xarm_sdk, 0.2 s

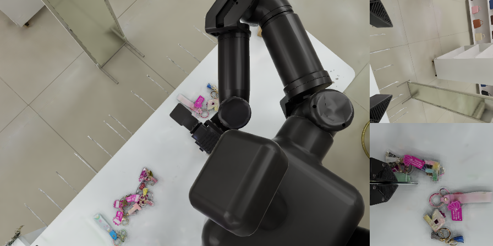R 150 -118 68, -3 -21 -98, -8 -97 22, 3. L 374 438 252, 75 -31 -58, -39 -92 -1, 103. Camera 161 29 1007, 10 -13 -99, -81 -59 0
right.set_servo_cartesian([150.3, -118.0, 67.7, 167.5, 0.8, -4.8])
right.set_gripper_position(26)
left.set_servo_cartesian([374.3, 438.1, 252.4, -178.5, -54.4, -24.5])
left.set_gripper_position(850)

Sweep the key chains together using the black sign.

right.set_servo_cartesian([158.2, -79.3, 68.8, 168.1, 0.1, -4.3])
right.set_gripper_position(0)
